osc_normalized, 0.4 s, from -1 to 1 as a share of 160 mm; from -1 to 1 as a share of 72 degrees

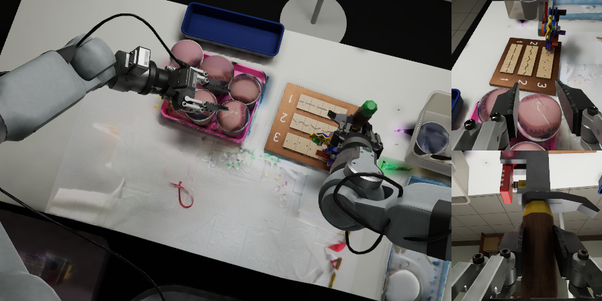R 502 -132 262, 70 -5 -71, 9 100 2, 28. L 494 138 202, 15 -83 -54, -98 -18 -1, 35. Camera 142 42 1317, 22 6 -97, 26 -97 0

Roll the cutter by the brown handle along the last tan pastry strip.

[-0.007, -0.042, 0.057, 0.000, 0.000, 0.000, 1.00, 0.000, 0.000, 0.000, 0.000, 0.000, 0.000, 0.28]
